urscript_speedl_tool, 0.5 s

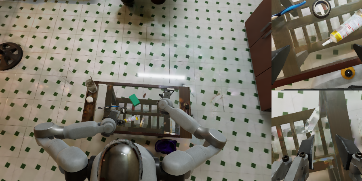R 234 1397 423, 10 94 33, 96 -1 -27, 35. L -124 1343 284, 12 93 36, 95 0 -32, 98. Camera 1473, 1 93 36, 100 -1 0

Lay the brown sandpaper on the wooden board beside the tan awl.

speedl(in_tool([0.053, -0.235, 0.023, -0.08, 0.00, 0.23]), a=5) # right
rq_move(165) # right
speedl(in_tool([-0.044, -0.239, -0.061, 0.00, 0.04, 0.00]), a=5) # left
rq_move(0) # left
